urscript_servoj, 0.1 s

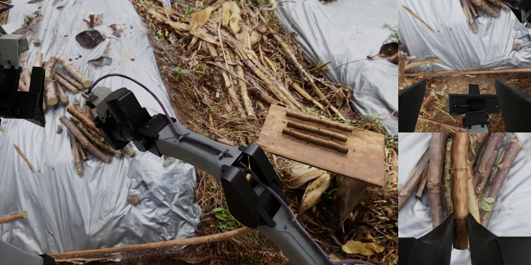R joints 54 147 132 -16 -4 -2, 390 253 93, 44 73 -52, 85 -52 -1, 17. L joints 11 85 111 -88 4 10, 267 358 305, 47 2 -88, 0 -100 -2, 87. Camera -131 -22 787, 62 3 -78, 5 -100 0
servoj([0.9469, 2.5671, 2.3086, -0.2812, -0.0653, -0.0290]) # right
rq_move(205) # right
servoj([0.1975, 1.4773, 1.9334, -1.5437, 0.0730, 0.1811]) # left
rq_move(0) # left

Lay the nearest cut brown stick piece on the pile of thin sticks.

servoj([0.9460, 2.5246, 2.2366, -0.2383, -0.0650, -0.0295]) # right
rq_move(255) # right
